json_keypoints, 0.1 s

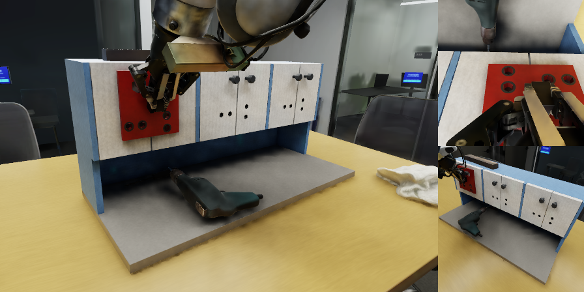R 594 386 257, 52 10 -85, -19 98 0, 21. Camera 43 545 360, 83 -46 -31, -47 -88 3
{"arm": {"points": [531.4, 373.4, 358.7, 597.8, 365.3, 256.9, 590.1, 405.9, 257.1]}}

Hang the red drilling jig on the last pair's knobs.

{"arm": {"points": [532.0, 373.1, 355.4, 600.4, 357.0, 253.7, 589.5, 414.6, 254.2]}}
